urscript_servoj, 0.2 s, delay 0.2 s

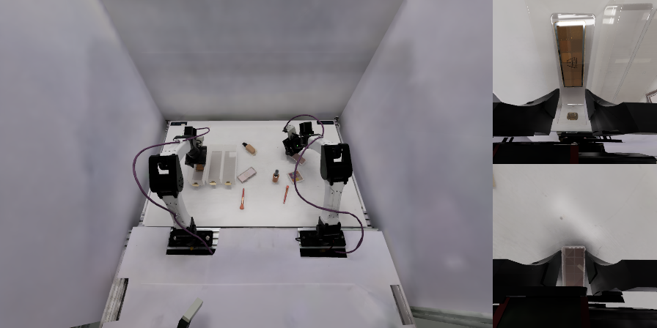R joints 5 126 87 -18 -22 -31, 501 -212 22, 48 42 -77, 67 -74 1, 49. L joints 1 111 79 -42 0 2, 386 312 54, 28 0 -96, -2 -100 -1, 55. Camera -196 25 966, 54 2 -84, 0 -100 -2
servoj([0.0810, 2.2011, 1.5186, -0.3185, -0.3920, -0.5378]) # right
rq_move(102) # right
servoj([0.0227, 1.9433, 1.3791, -0.7366, -0.0011, 0.0423]) # left
rq_move(84) # left

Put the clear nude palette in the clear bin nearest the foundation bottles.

servoj([0.0922, 2.1345, 1.5360, -0.4026, -0.3511, -0.4821]) # right
rq_move(236) # right
servoj([0.0224, 1.9231, 1.4616, -0.9146, 0.0075, 0.0467]) # left
rq_move(83) # left
